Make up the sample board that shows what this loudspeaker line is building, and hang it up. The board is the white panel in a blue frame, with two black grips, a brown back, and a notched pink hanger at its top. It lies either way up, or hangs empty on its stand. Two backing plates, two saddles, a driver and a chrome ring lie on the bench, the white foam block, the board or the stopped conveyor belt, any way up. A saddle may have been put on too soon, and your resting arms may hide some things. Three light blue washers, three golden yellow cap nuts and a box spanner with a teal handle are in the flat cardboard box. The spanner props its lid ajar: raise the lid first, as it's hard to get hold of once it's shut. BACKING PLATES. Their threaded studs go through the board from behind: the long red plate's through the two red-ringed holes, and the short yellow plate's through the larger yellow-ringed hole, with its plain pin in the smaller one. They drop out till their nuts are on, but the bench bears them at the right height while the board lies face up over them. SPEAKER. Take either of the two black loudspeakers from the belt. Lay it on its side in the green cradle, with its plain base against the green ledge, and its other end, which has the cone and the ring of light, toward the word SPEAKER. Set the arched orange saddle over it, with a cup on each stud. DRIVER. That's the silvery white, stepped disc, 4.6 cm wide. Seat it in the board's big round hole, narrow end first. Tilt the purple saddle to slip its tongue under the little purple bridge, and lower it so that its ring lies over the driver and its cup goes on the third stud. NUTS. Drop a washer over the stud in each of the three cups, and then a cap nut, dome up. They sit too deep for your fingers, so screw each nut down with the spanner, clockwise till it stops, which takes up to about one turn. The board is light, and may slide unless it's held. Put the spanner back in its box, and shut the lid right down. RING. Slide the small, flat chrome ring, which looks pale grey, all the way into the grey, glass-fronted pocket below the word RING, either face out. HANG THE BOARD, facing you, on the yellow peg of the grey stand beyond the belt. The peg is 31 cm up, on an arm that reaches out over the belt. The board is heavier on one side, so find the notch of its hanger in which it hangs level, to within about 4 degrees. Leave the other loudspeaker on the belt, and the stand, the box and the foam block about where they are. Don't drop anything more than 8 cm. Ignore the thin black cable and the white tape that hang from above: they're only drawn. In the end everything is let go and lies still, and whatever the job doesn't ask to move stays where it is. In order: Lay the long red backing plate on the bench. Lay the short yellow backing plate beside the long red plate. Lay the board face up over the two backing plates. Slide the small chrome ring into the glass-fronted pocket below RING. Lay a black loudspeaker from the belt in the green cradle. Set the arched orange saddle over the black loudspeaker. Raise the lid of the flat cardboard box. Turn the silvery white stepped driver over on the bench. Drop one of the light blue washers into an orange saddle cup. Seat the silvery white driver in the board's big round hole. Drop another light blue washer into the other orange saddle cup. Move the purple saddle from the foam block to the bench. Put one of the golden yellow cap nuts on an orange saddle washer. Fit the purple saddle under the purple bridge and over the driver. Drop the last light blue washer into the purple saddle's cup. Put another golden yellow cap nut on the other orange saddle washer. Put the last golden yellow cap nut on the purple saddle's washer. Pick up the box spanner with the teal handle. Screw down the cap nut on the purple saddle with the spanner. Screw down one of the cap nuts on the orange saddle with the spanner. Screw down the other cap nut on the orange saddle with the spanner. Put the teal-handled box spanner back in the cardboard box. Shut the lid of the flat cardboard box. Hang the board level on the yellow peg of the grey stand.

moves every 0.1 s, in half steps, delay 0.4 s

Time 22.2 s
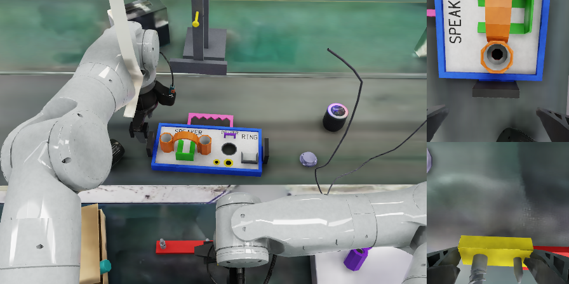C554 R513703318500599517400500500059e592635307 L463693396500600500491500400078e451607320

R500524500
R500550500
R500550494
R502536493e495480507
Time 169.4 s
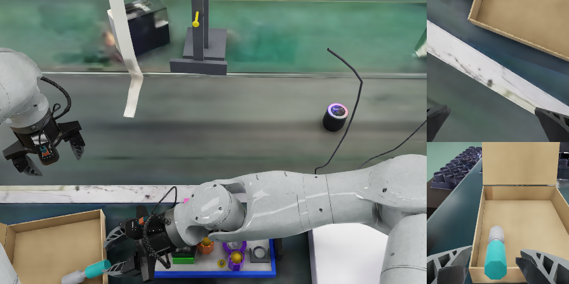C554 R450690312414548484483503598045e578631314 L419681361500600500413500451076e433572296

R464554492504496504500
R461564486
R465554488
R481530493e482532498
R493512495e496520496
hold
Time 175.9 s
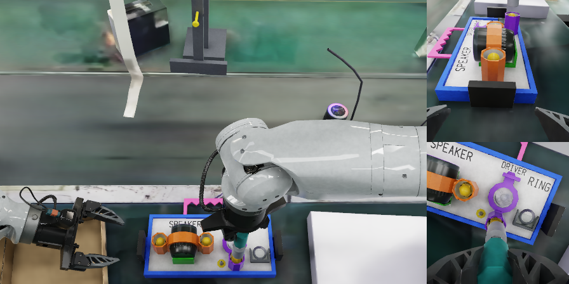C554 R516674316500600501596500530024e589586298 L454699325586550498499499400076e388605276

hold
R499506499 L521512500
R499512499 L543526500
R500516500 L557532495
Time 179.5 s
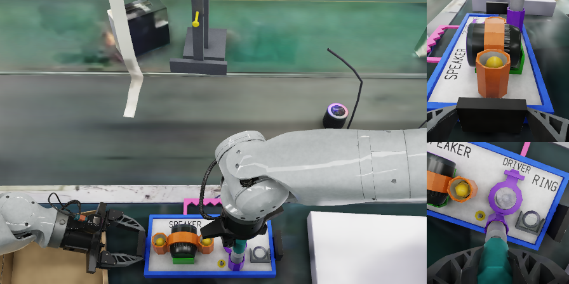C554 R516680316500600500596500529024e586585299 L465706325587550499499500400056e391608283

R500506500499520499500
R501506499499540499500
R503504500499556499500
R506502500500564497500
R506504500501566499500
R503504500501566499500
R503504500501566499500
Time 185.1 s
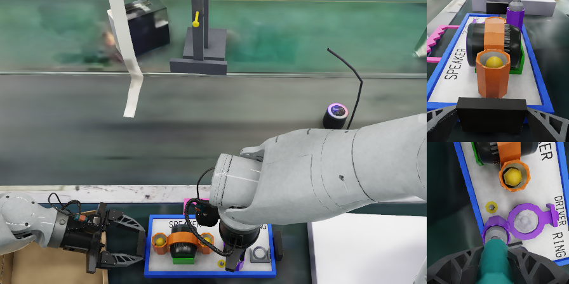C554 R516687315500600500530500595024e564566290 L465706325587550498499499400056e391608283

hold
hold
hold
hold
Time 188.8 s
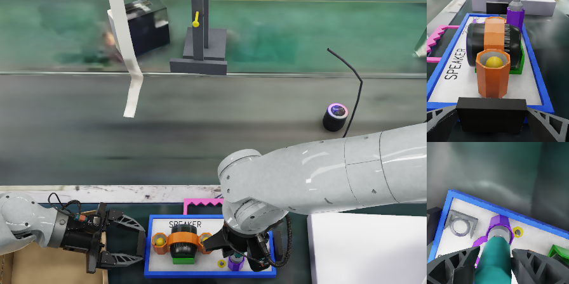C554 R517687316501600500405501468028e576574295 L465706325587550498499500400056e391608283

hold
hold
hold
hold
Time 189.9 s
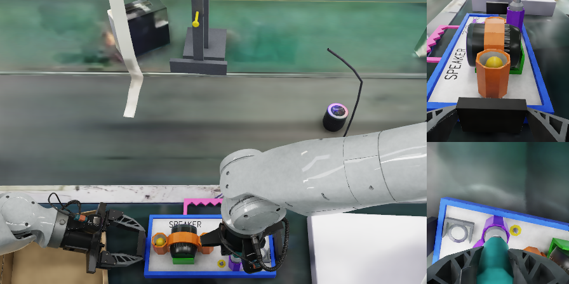C554 R516687315500600500401500487024e576574295 L465706325587550498499500400056e391608283

R504504499500564500500
R504504499500562500500
R504504499500562497500
R504504499500564497500e519530518
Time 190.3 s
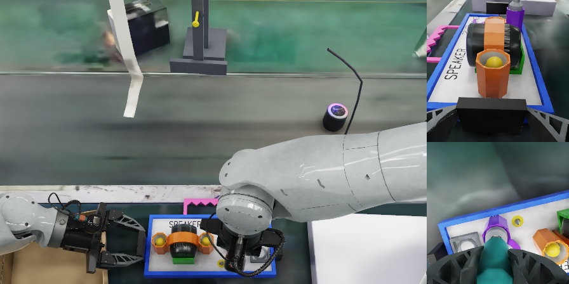C554 R517687316501600500406501533024e576575296 L465706325587550499499500400056e391608283

R504504499500562497500e526538520
R500504494497562500500
R500504494497564500500
R502504496500564500500
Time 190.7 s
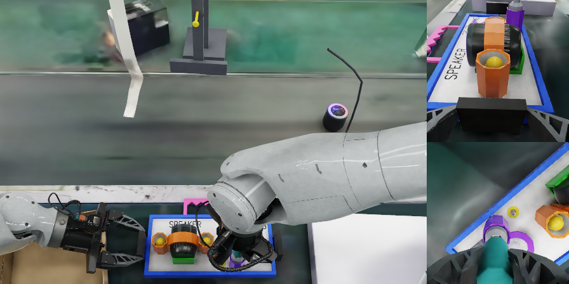C554 R517687316501600501431500572024e577577298 L465706325587550499499500400056e391608283

R502504493500562500500e510516505
R497504494499554501500e489484494
R501502499500546500500
R501502501500534500507
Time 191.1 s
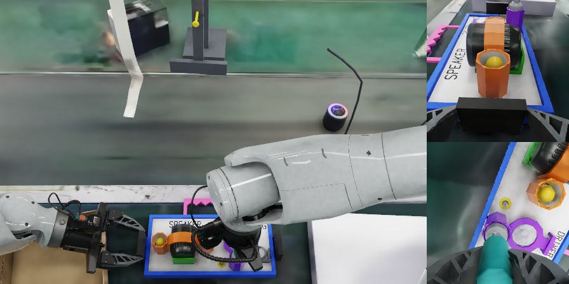C554 R518688316502600500471500596024e581584301 L465706325587550499499500400056e391608283

R499502501501522501500e479470489
R499502501500512500500e477470489
hold
hold
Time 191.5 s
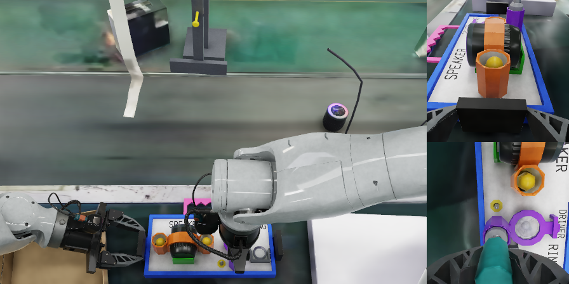C554 R517688315501600500508500600026e581584301 L465706325587550499499500400056e391608283

hold
hold
R503502500500516500500
R501502501500530500500
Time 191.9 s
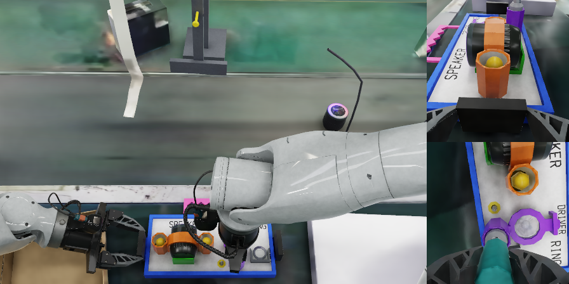C554 R516688316500600500516500599026e579580299 L465706325587550499499500400056e391608283

R501500501500542500500e459456478
R501500501500550500500e448444472
R504498502500546497507
R504498502502538496500
R501498501501526499500
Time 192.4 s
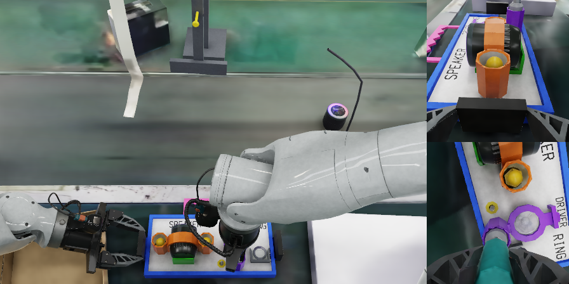C554 R516688316499600500531501595026e577578298 L465706325587550498499500400056e391608283

R501500504503518500500
R500500503503508500500
R500500503501502499507
hold
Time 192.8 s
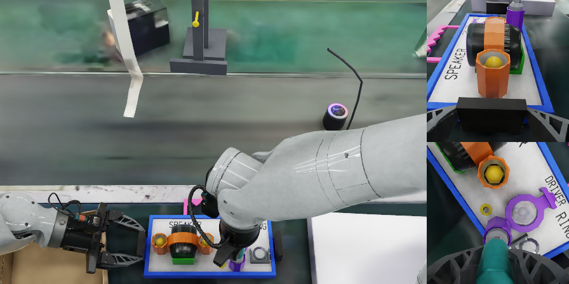C554 R516688315500600499559501581025e569570294 L465706325587550498498500400056e391608283

hold
hold
hold
R499500501500486500490
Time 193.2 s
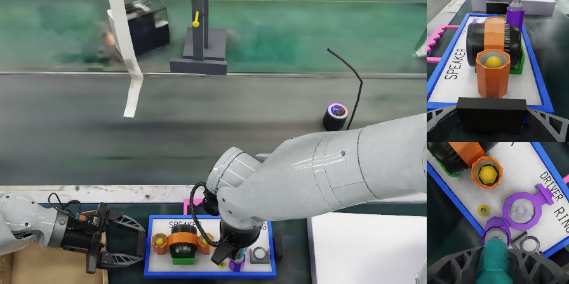C554 R516688315500600500563500577024e568569293 L465706325587550498498500400056e391608283

R500500500500472500490
R499492499499480501490
R499484496
R499468499e496474471
R499456499e492466461
R500448500
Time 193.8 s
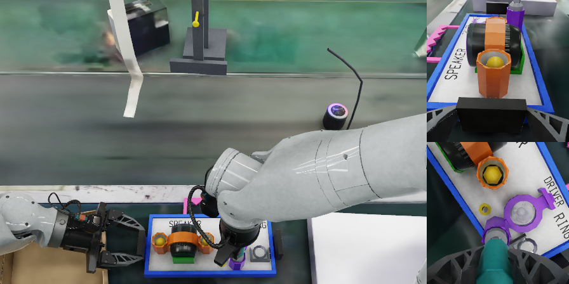C554 R517688316501600500554499584024e569570293 L465706325587550499499500400056e391608283

R499444501
R496448501
R493452504e494474460
R501468499500472500490e519498488
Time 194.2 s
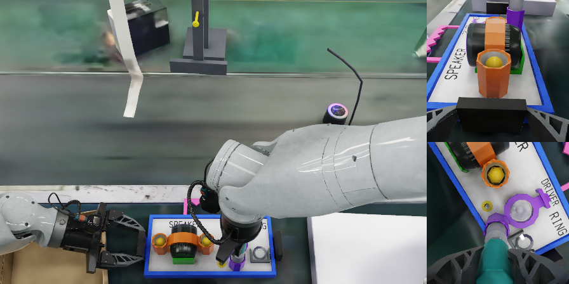C554 R517682316501600499553500585024e569567289 L465706325587550498499500400056e391608283

R511480501500442497490
R506488489493418498490
R505490485489404497490e516514509
R499492496492390497490e487492498
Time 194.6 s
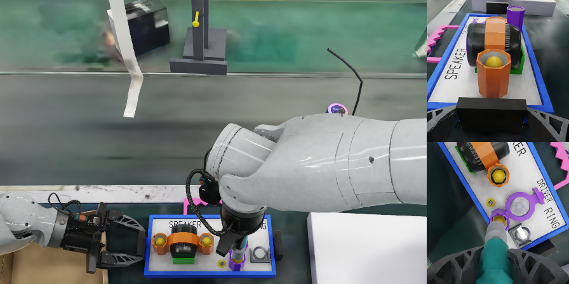C554 R517672316501600500549500587024e571564284 L465706325587550498499499400056e391608283

R497492505493378495490
R486494515496374496490
R473494518496386498490
R462498518496398501490e499532541
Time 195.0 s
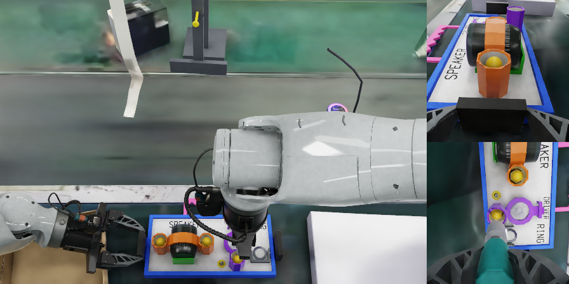C554 R518670316502600499500501600024e578568287 L465706325587550498499499400056e391608283

R457500517496400504490e506544551
R454502512491400505490
R460500512493400504490
R468500512496400501490e499544541
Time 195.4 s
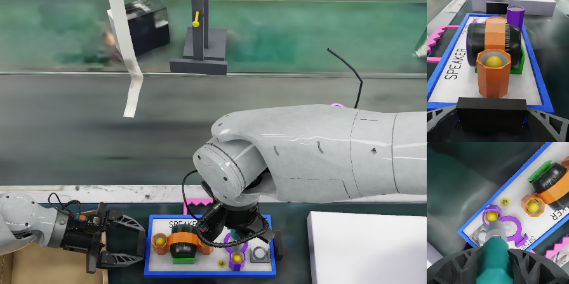C554 R514669319505600500425504566024e573568289 L465706325587550498499499400056e391608283

R474500510494400500490e505552544
R476508506494414503490
R480512507496428504490
R481514506500448506490
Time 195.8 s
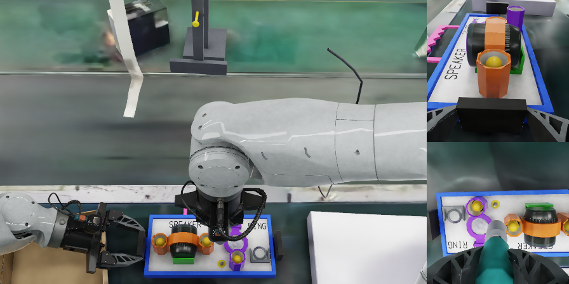C554 R506669322503600499400503497024e573575297 L465706325587550498499499400056e391608283

R480514507502464509490e515552526
R487524501500482506490e514550525
R496536496497494503490
R499534496
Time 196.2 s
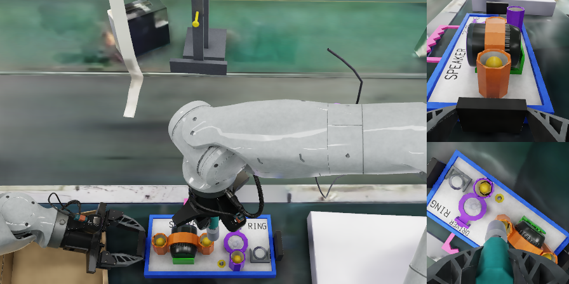C554 R502671325503600500419502441024e574584304 L465706325587550498499499400056e391608283

R499526496
R500514497
R500504497
hold
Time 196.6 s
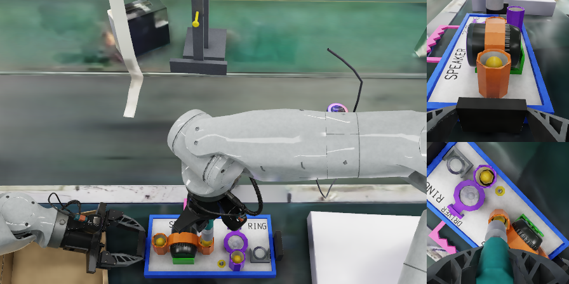C554 R500676325500600501427501432024e576592308 L465706325587550498499499400056e391608283

hold
R497500500500500500507
R496500498
hold
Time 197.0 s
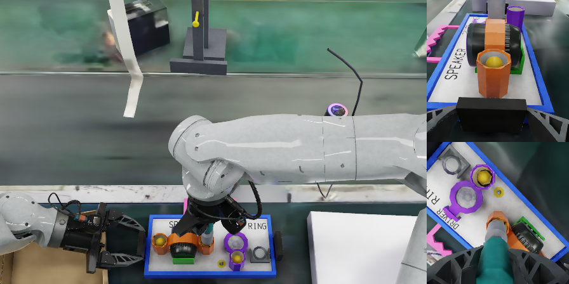C554 R500678325500600500427500432024e576594309 L465706325587550498499499400056e391608283

R499500501
R499502501
R500504500
R500504500
R500504500
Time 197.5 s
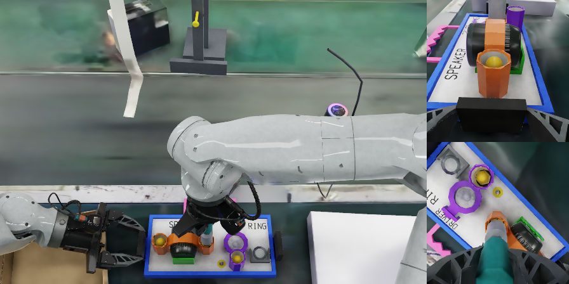C554 R500679325500600500427500432024e575594309 L465706325587550498499499400056e391608283

R500506500
R499506499
R499510499
R501516499
R500512497
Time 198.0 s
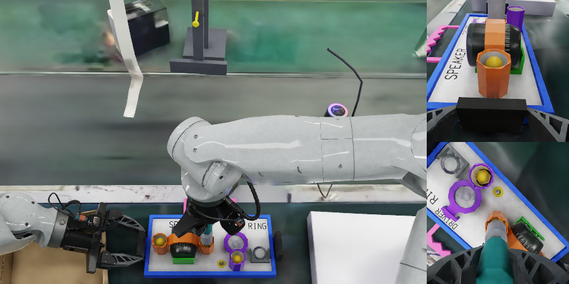C554 R500679325500600500427500432024e575594310 L465706325587550498499499400056e391608283

R500506497
hold
hold
R503502497
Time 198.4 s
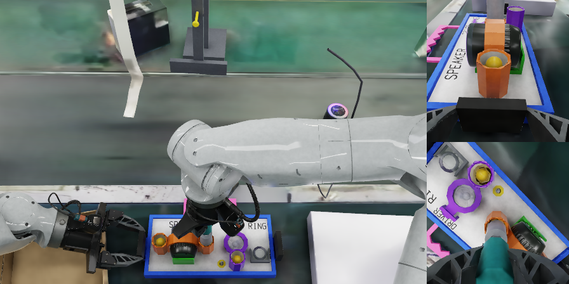C554 R500681325500600500427500432024e575595310 L465706325587550498499499400056e391608283

R504504496
R504506496500520500500
R503506497499542499500
R507506496500556497500
R507504499500564497500
R506504497500566497500
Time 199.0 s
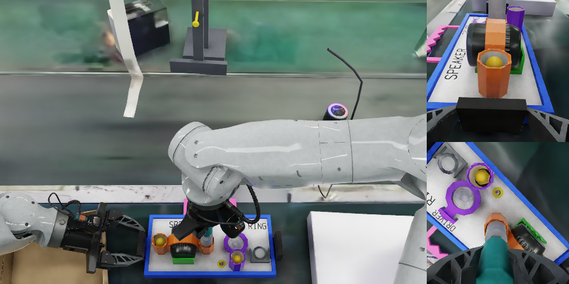C554 R500682325500600500425500434024e575596310 L465706325587550498499499400056e391608283

R504504499500566497500
R504506502501566499500e497504503
R504506502501566499500e498508504
R501508499500566500500
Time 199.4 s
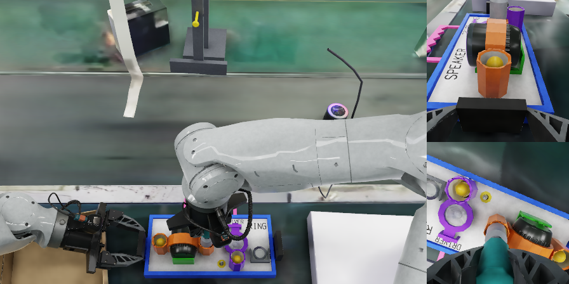C554 R500683324500600499404500471024e574593310 L465706325587550498499500400056e391608283

R501510501501566499500
R503512500500568497500
R503512500500568497500
R506510500501566499500
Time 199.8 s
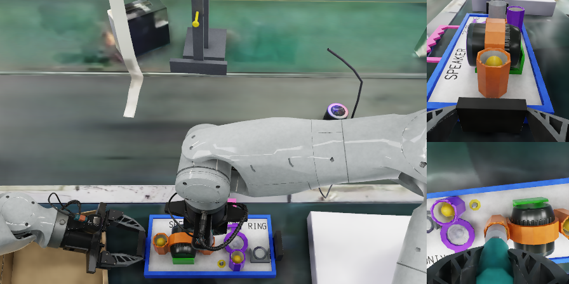C554 R501684324500600500402500520024e573593310 L465706325587550498499500400056e391608283

R506510500501566499500e509532510
R506508497499568499500e509536510
R505508493497568500500
R506506495499566499500
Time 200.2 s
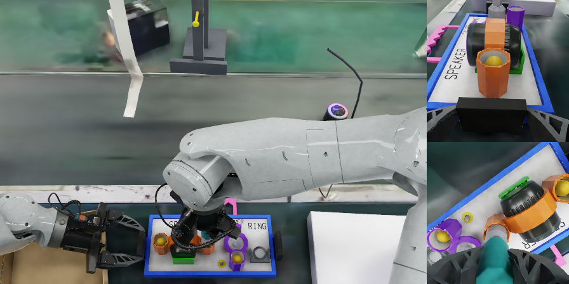C554 R501686325501600501424501565024e572595311 L465706325587550498499500400056e391608283

R505506493499566499500
R509504498502566496500e441390461
R508504500502568496500e450414465
R505506503503556497500e460440474
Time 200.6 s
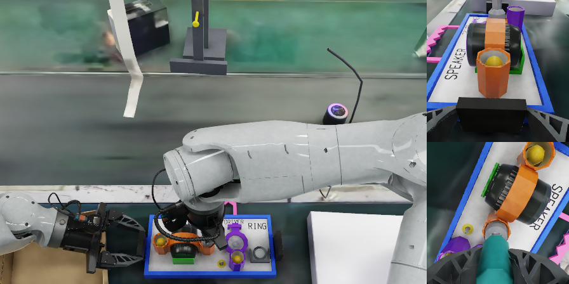C554 R501687325502600500464501593024e573599312 L465706325587550498498499400056e391608283

R503506506503542500500e470460481
R503504503501518499500
R504504502
R504504502
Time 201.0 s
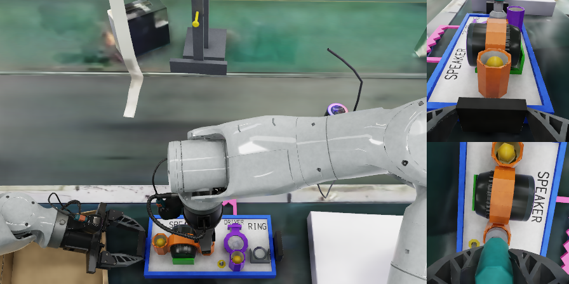C554 R500687324500600499500501600025e567587308 L465706325587550498498499400056e391608283

R506504500
R506504500
R506504500
R506504500
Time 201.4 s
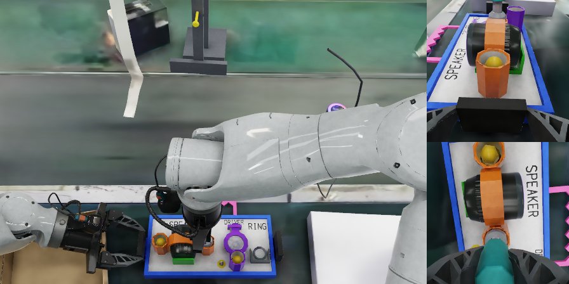C554 R500687324500600500513500599025e563582306 L465706325587550498498499400056e391608283

R506504500
R506504500
R506504500
R506504500
R506504500
R506504500
R506504500500512500500
R506504500500526500500
R506504500499530499500e467466478
R504504499500530497500e455456471
R506502500502524496500
R506502500500516497500
R506502500500508500500
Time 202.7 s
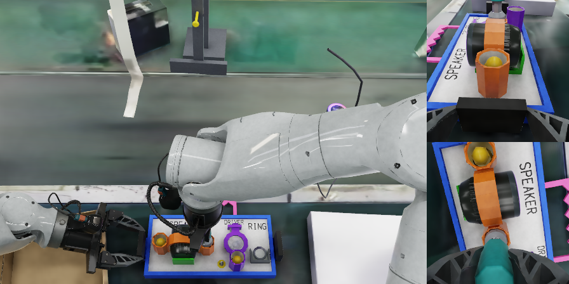C554 R500688325499600500525501597025e562581305 L465706325587550498498499400056e391608283

R504502499e484486488
R504502499e485488489
R504502499
R504502499
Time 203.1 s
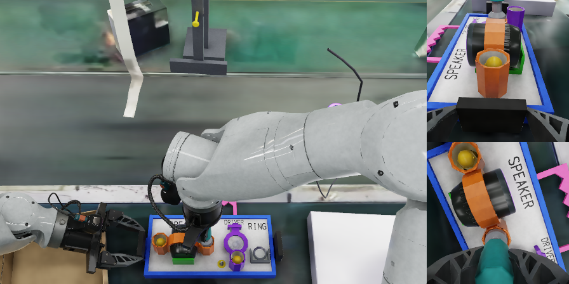C554 R500688325500600500539500592025e556575301 L465706325587550498498499400056e391608283

R504502499
R504502499
R504502499
R504502499
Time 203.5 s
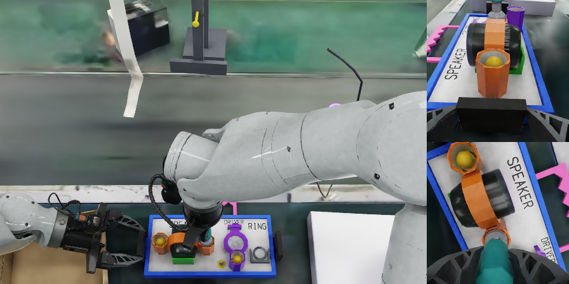C554 R500688325499600500540500592025e555573300 L465706325587550498498500400056e391608283

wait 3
R501502499499498499520
R501502499499498499520
R497500500500500500513
R497498503
R497498503
hold
hold
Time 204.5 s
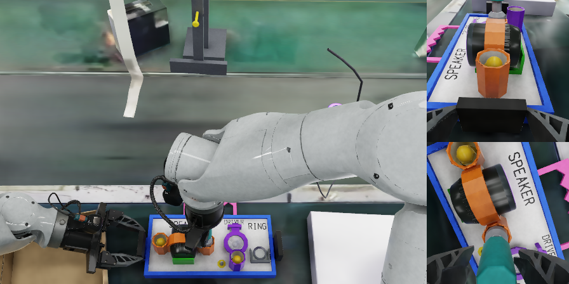C554 R501688324500600499539500592043e555574300 L465706325587550498498500400056e391608283

R501498501500476500500
R504496499499450499500
R505498490496432498500e518512511
R506498489495422497500e500498497
R509498492496416496500
R507500496496416498500
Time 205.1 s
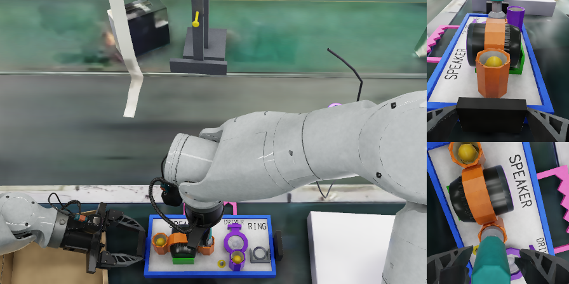C554 R501688325501600501527499596043e556574300 L465706325587550498498500400056e391608283

R506500497496418498500
R504500499499418499500
R501500499499418501500e514508506
R502502496497418500500e523516514
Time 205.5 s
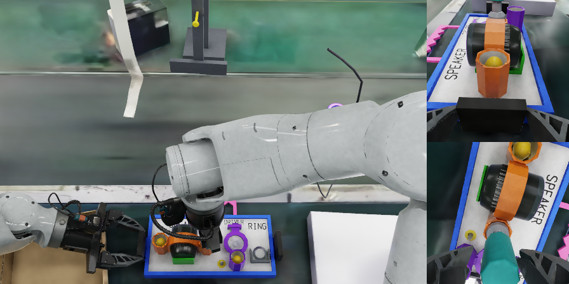C554 R502687324502600500469501595043e557575301 L465706325587550498498500400056e391608283

R496504493496418501500
R498502491496416501500
R500502494494416500500
R502502496494418500500e529526517
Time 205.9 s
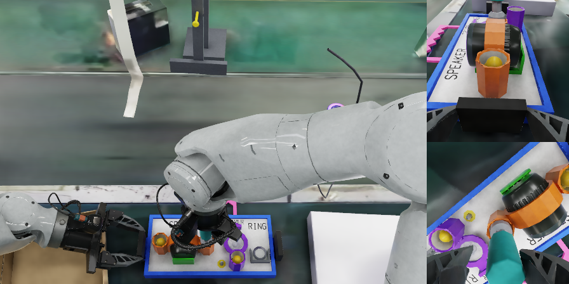C554 R502687325503600501420502559043e557574300 L465706325587550498498500400056e391608283

R497502497497428503500e534532520
R493502495497440503500
R490502495498456504500
R489502499500470506500e518520511
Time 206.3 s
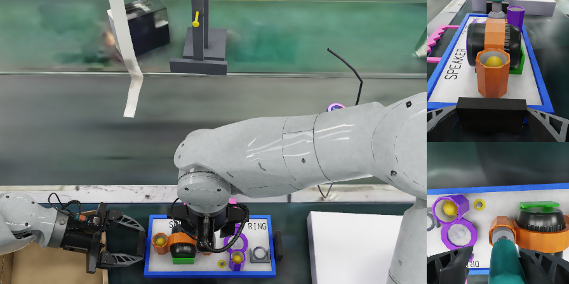C554 R502687324503600500400503500043e560576302 L465706325587550498498499400056e391608283

R493502498500486503460
R496502496499496501460
R500502497499500501470
R500502497500500500477
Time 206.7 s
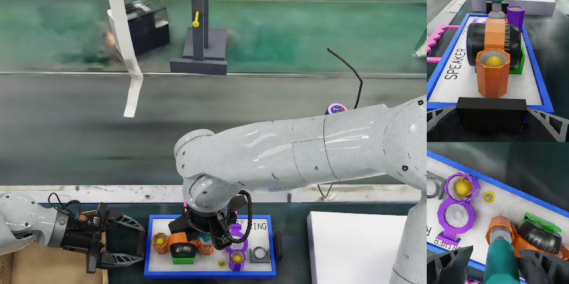C554 R501687325502600500407502464043e564580304 L465706325587550498498500400056e391608283

R500502497500500500477
R500502497500500500477
hold
hold
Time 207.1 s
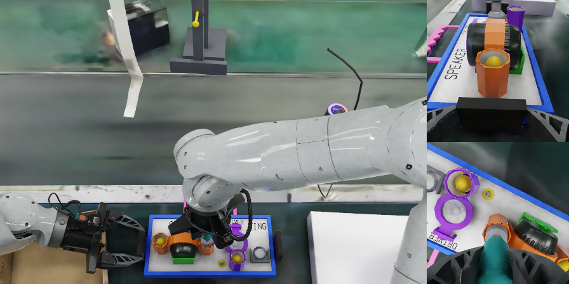C554 R500687325500600500409500458024e566582305 L465706325587550498498500400056e391608283

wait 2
R503502497499520499507
R503502497499540499500
R504502496499554499500
R506502497500564497500
R506502497500566497500e505514509
R504502499500566497500e512522513
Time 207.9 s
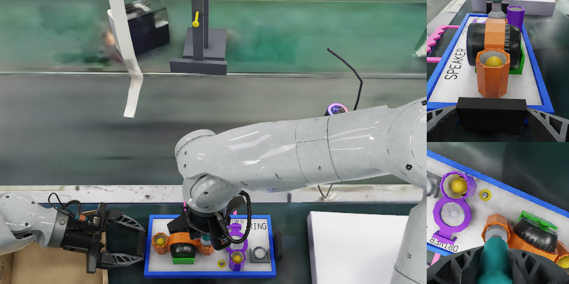C554 R500687325500600500405500468024e565581305 L465706325587550498498499400056e391608283

R503504497499568499500
R503504500500568500500
R504504499500566500500
R504504499499566499500
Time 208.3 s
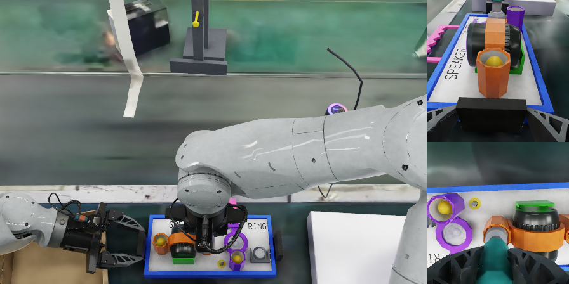C554 R501687324501600500401501514024e565581305 L465706325587550498499499400056e391608283

R504504499500568497500e513530515
R504504499500568497500e519536518
R502502493497568500500
R503502495499568499500
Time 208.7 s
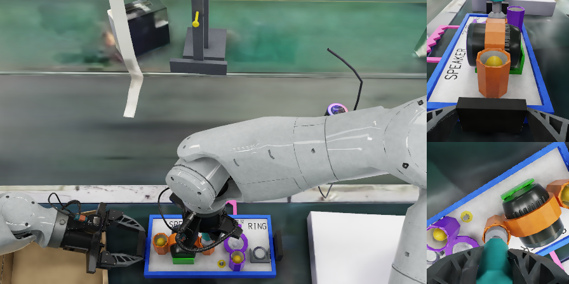C554 R501687325501600500420500560024e566584307 L465706325587550498499499400056e391608283

R503502495499566499500
R500502492499566501500
R499502496500558500500e465442475
R501500499501556499500e465446475
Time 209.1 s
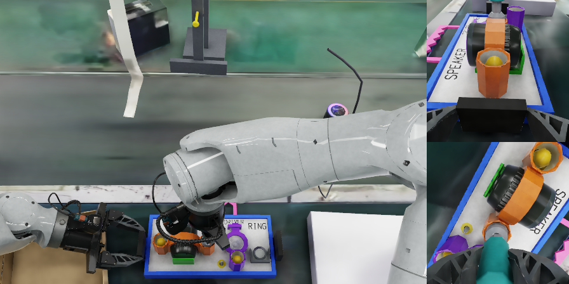C554 R502688325503600501459501591024e568589309 L465706325587550498499499400056e391608283

R500500503503542500500
R496500504501526501500
R497500503501510501500e482480489
Re485482489
